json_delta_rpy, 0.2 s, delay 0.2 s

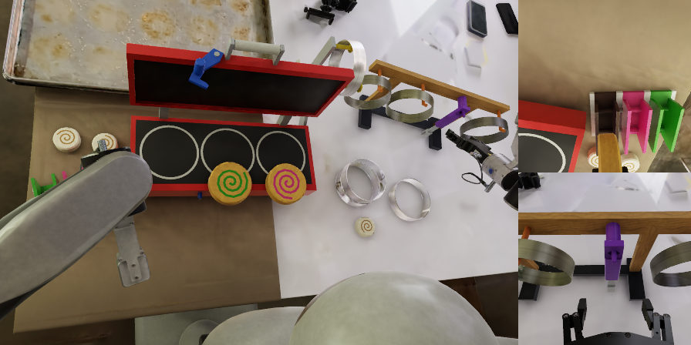R 461 -621 178, 76 -20 -62, -26 -96 0, 69. L 358 265 171, 28 11 -95, -26 97 4, 27. Camera 153 203 864, 29 -31 -91, -11 -95 29

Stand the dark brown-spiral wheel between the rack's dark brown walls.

{"right": {"grip": 1.00}, "left": {"position": {"x": -0.1, "y": -1.1, "z": 0.2}, "rotation": {"roll": 0.0, "pitch": 0.0, "yaw": -0.2}, "grip": 0.00}}
